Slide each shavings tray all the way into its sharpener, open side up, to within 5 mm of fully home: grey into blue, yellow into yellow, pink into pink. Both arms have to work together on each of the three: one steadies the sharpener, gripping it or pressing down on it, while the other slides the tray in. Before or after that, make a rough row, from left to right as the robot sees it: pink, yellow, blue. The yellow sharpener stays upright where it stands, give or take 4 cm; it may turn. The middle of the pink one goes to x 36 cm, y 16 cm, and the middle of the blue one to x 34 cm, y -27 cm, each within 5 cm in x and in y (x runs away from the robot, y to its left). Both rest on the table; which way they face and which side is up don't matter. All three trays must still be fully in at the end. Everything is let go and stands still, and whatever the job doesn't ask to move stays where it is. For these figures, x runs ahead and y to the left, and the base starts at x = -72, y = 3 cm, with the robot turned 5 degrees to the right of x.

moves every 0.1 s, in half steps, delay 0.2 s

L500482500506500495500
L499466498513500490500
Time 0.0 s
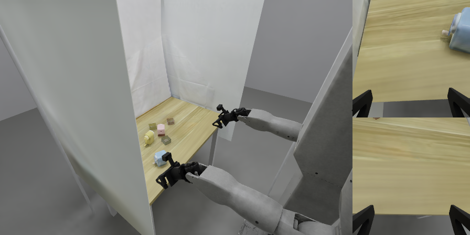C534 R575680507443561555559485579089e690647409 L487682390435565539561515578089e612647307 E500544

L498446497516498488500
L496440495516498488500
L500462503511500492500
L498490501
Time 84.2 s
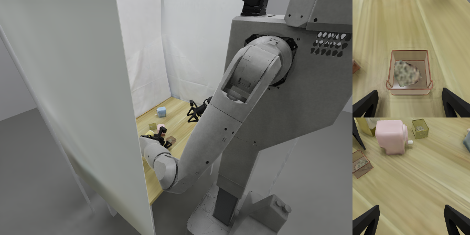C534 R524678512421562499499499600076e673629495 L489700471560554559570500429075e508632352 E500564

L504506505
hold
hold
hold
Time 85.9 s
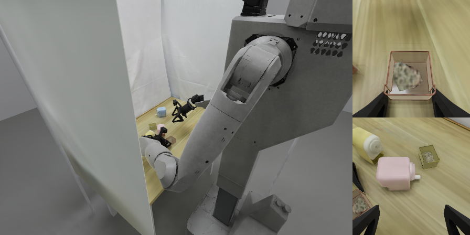C534 R492673506422562496495500600076e643638497 L490702473560554559570500428052e509633353 E500564

R430500498504484495500
R430482513504478499500 L501488502
R440486508502466499500 L501480502
R450496500502462499500 L500464500
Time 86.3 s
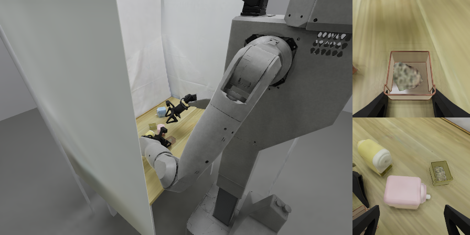C534 R483674503425565487484501599076e633638502 L490702473560554559570500428052e508632353 E500564

R454498515506464498500 L495454496
R456500521506464498500 L492470493
R452492516504464499500 L495492494
R457494513504464499500 L501502494
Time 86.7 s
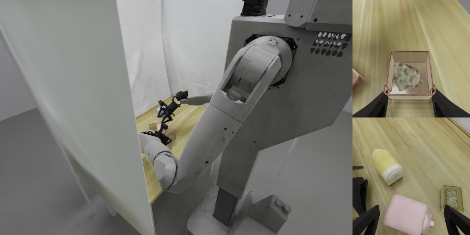C534 R474674499432565467458502591076e619632513 L491695474560554559569501428052e508632352 E500564

R460496513506464501500 L503502498
R473500511504464499500 L502502496
R482502506504464499500
R494504509503464500500
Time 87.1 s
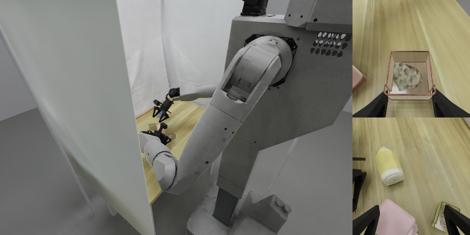C534 R467674501444566451435501576076e606625522 L490694474560554559569501428052e507631351 E500564

R505508514503464500500
R510510513504464499500
R511512512504464499500
R509510508503464500500
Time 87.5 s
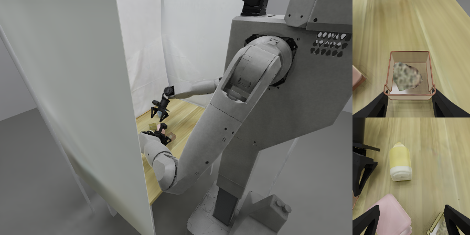C534 R468675501459567438417500555076e597619525 L490694473560554559569501428052e507631350 E500564

R507506510503464500500
R509508508502464499500
R509510508502464499500
R501506504503480500500
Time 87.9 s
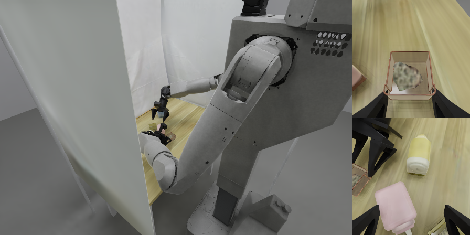C534 R471677501477568430405500531076e589615526 L490694473560554559569501428052e507631350 E500564

R501506504503480500500
R508508504503472500500
R509512506502478499500
R504504502502478499500
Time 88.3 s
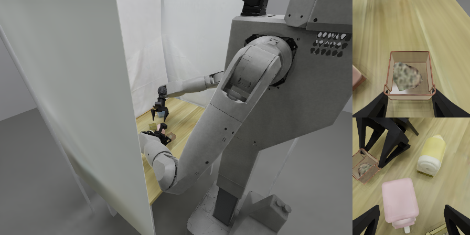C534 R473679502491568428401500512076e581612525 L490694473560554559569501428052e507631350 E500564

R510506503502470499500
R505508504503476500500
R497502500501492502500e481484502
Re496488508
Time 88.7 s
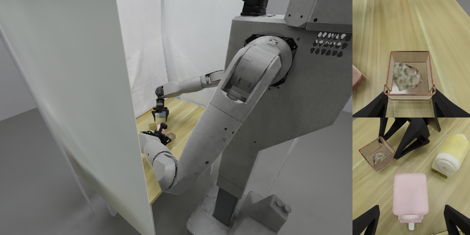C534 R475680503507569428400500491076e574610522 L490694473560554559569501428052e507631350 E500564

R500500507
R501500512
R502500509
R502502506
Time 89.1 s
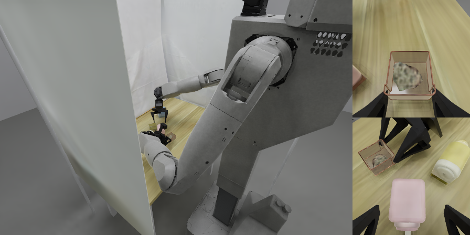C534 R474680501507569428400499490076e572609522 L490694473560554559569501428052e507631350 E500564

R504502505
hold
hold
hold
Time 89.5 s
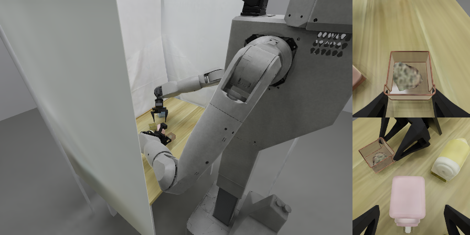C534 R475680502506569428400500491076e573609522 L490694473560554559569501428052e507631350 E500564

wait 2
R503522490 L495492486500486500490
R505544484 L488484471498470501490
R509556478 L490484454498464501490
R510560467 L494490446497464500490
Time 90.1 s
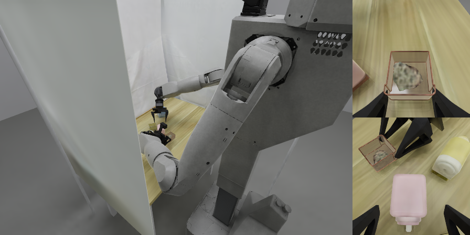C534 R475682503506570428400499491076e573609522 L489692473556554563574501433052e509631347 E500564

R506548465 L498490451499464498490
R501534469 L500488454499466498490
R501518482499500498467 L499486456500466500490
R500506493500500500467 L497484457500466500490
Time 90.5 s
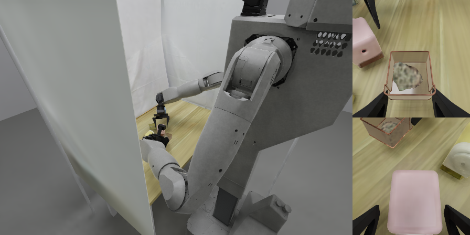C534 R477693498506570428400500491076e571612517 L486689464536555576590501456052e516629332 E500564

R499500498498500501481e496490508 L499486456499466498490
R499500498500500500490e497490510 L500488457500464497490
R498500501500500500490 L498486458500464497490
R496496501500500500490 L500486457499466498490
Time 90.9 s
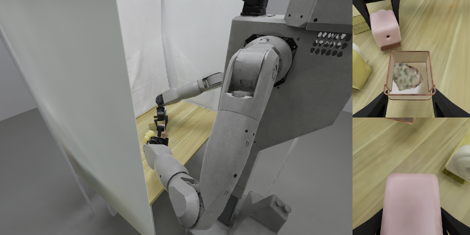C534 R477694496507569428400500490054e571612517 L482684457515554583598502482052e525627320 E500564

R500490497 L501486459499466498490
R500482497 L501484464500466497490
R499484496 L509492478502480496490
R501478502 L509494486502484499490
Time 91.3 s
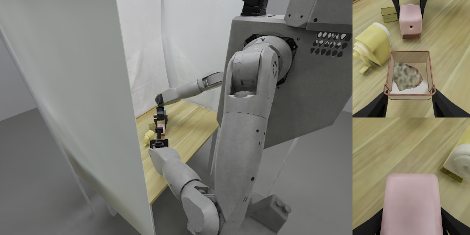C534 R476693496507569428400500491054e571611517 L479681448492555583600502508052e536625311 E500564

R501472504 L496490485500482500490
R499470506 L493486485502482499490
R496474505 L504492489502488499490
R497482502 L504496492502490499490
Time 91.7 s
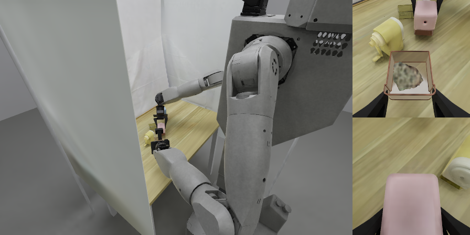C534 R477690495507569428400500490054e572611519 L478679444481555582598502521052e544625309 E500564

R497490500e499486516 L500494493502490499490e530506503
R497494500e498486514 L496492491500488500490
R496494505 L498492491501488502490
R494492505 L501494492502488499490
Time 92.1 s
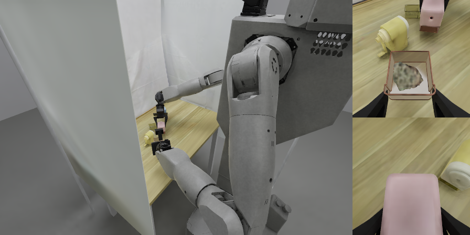C534 R477688495508569428401501490054e573610521 L478678441474555580595501530052e549625308 E500564

R497494502 L500496493502492499490
hold
hold
L498496504
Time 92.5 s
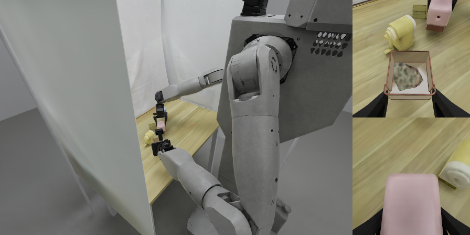C534 R476687496507569428400500490054e573609522 L478677439471555578594501535052e553625308 E500564

L498496504
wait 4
R504502472498514501490 L494516499498514501490
R507502447498526501490 L489532498498528501490
R521506431500528500490 L478540494497534502490
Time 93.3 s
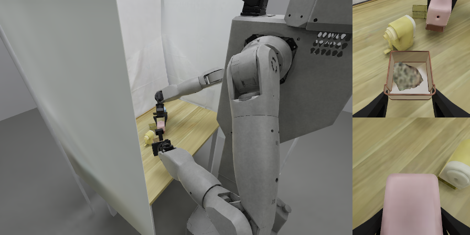C534 R476686495505569428400500492054e574609523 L479677440472554579594500533052e552625308 E500564

R531516429500530497490 L468536491498534504490
R523512455499518498490 L476520495499520506490
R518504454499518498490 L482522496498520504490
R508500448500528500490 L492532499500528500490
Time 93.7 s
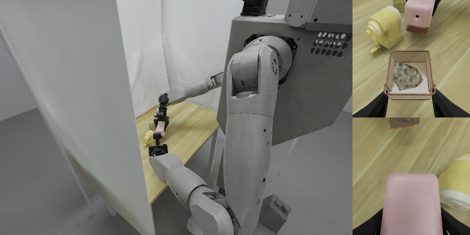C534 R478687481490569428401499514054e586614526 L475685439490555583599500511052e540623308 E500564

R509494453498518501490 L488528497498522501490
R519510453499516498490 L468518494499516506490
R514516456500520497490 L482518499500522503490
R513510455497518500490 L487528500498522501490
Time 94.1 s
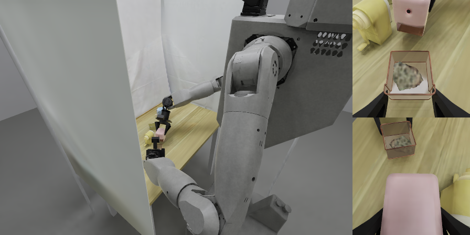C534 R478686474479569431404498528054e593617526 L475690439503554584600499497052e533623310 E500564

R512516463497512500490 L484526502500516503490
R507520477500508500490 L486524505500512503490
R505520484499506498490 L492522509498510501490
R500516487500506500490 L493518508498508501490
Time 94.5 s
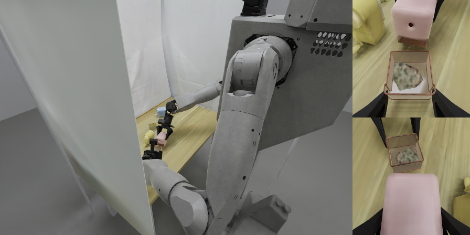C534 R480689466472569433408499538054e598621524 L474695439514554583599500484052e527624314 E500564

R501512492 L496512508
R500512497 L498510507
R499514496 L502512506
R499516496 L506514508500504500490
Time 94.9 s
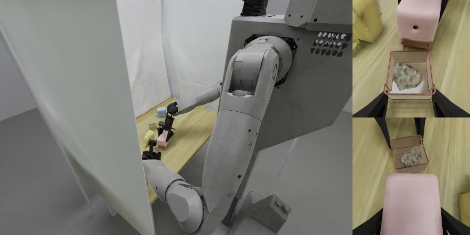C534 R481692466470570435409500542054e599622522 L472698441517555582598500480052e525625317 E500564

R500516493 L503512508
R501510494 L499508506
R499506496 L497502502
R500506497
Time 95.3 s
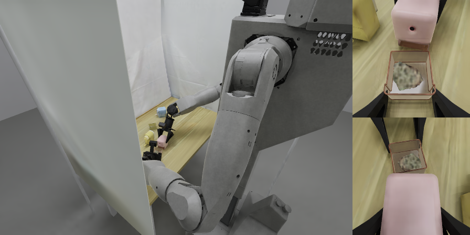C534 R481694466469569435409499542054e599623522 L473700442518555582598500479052e524626319 E500564

R500506497
R502506496
R502506496
R502504499
R503504498
R502504499
R503504500
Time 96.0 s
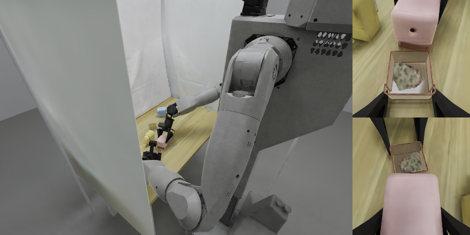C534 R480694465469569434409499542054e599623521 L473700442518555582598500478052e524626319 E500564

R502504499
R503504500 L498504504
L496506508503502500490
R503504500 L497506512
R503504500 L497504512
L502502513
R503504500 L507500515
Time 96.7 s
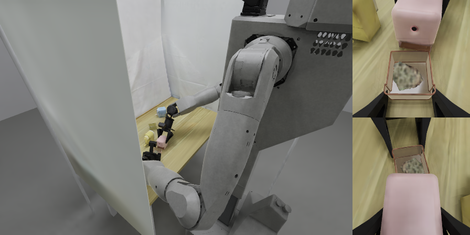C534 R480694465469569434409499542054e599623521 L472702443519554582597501477052e524627321 E500564

L507500515
L507500515
L504500515
L505500514
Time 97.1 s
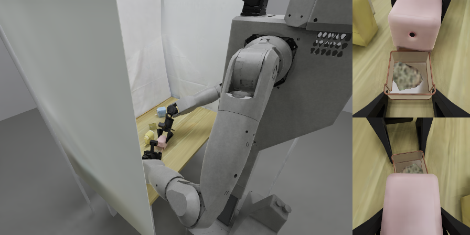C534 R480694465469569434409499542054e599623521 L474702446519553582597501477052e524628323 E500564

L504500512
L509500506500502500490
L514500502
L510500500
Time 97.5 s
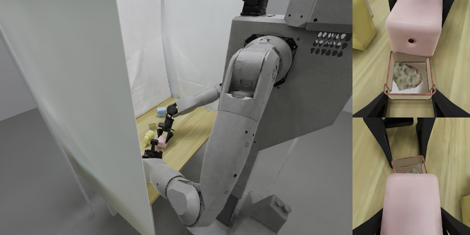C534 R480694465469569434409499542054e599623521 L474702448519553582597501477052e524629324 E500564

L504500505499506498490
L502502509499512498490
L502502513499516498490
L504500515500514500490
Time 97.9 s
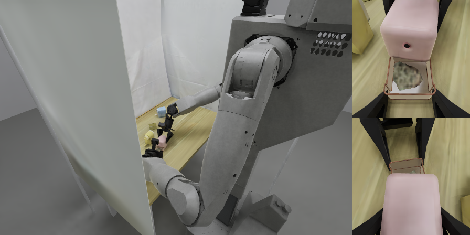C534 R480694465469569434409499541054e599623521 L475702449523554581596501473052e523629325 E500564

L503500518500512500490
L503500518500512500490
L502500513500510500490
L502500513500508500490
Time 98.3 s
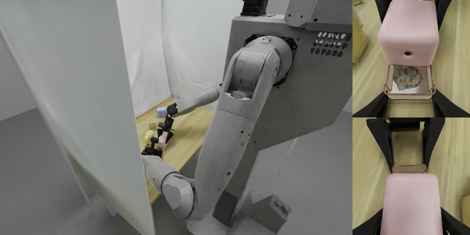C534 R480694465469569434409499541054e599623521 L475701452530554579593501464052e519629329 E500564

L502500516500508500490
L503500518499510498490
L502500513500506500490
L504500512
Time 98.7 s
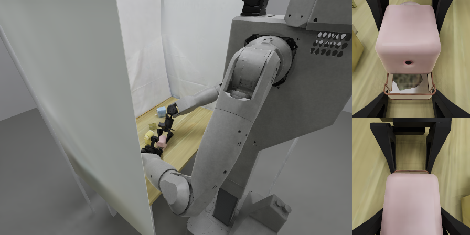C534 R480694465469569434409499541054e599623521 L476702454534554577591501459052e517630331 E500564

L505500514
L508502514
L508502514
L508500514
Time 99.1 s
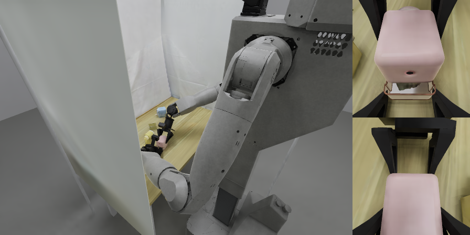C534 R480694465469569434409499541054e599623521 L476701456536554576590501457052e516630334 E500564

L507500512
L508500514
L507502515
L506502511
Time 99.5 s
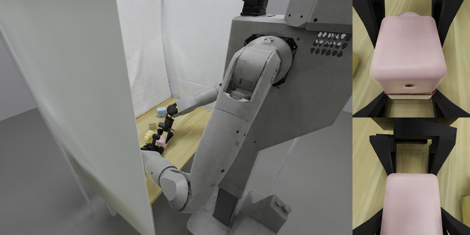C534 R480694465469569434409499541054e599623521 L478702458536553577590501457052e517631335 E500564

L504500509
L506502508
L506502508
L506502508
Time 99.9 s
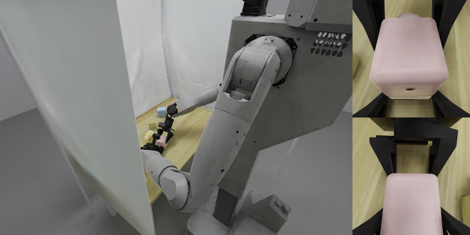C534 R480694465469569434409499541054e599623521 L477702459536554576590501456052e517631336 E500564

L506502508
L506502508
L506502508
L506502508
R503504500502502499524 L505502506499498498525
R503502500502502499524 L506502508500498497525
R503500498499500498517 L505502506500500497518
R496492501
R498472514 L488480484
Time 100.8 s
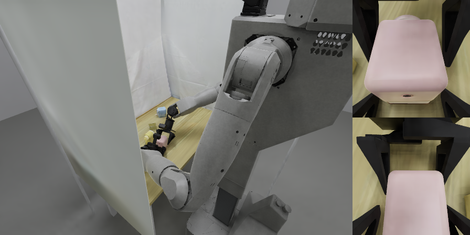C534 R481696465469570435409500542075e599623521 L479702460536554576590501457074e517631336 E500564

R501450524 L484460469497500500500
R503430543498506501500 L486432475496498501500
R506428571498514501500 L493420488494498502500
R503456583497524502491 L509426506496500501500
